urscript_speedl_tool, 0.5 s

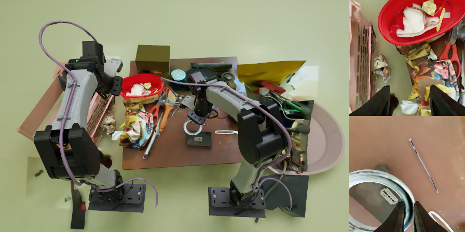R 105 763 401, -5 100 3, 64 1 77, 9. L -228 636 475, 9 91 41, 98 1 -22, 39. Camera 850, 0 87 48, 100 0 0

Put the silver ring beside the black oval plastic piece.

speedl(in_tool([-0.240, 0.059, 0.023, 0.00, -0.01, -0.01]), a=5) # right
rq_move(241) # right
speedl(in_tool([0.000, 0.000, 0.000, 0.00, 0.00, 0.00]), a=5) # left
rq_move(141) # left
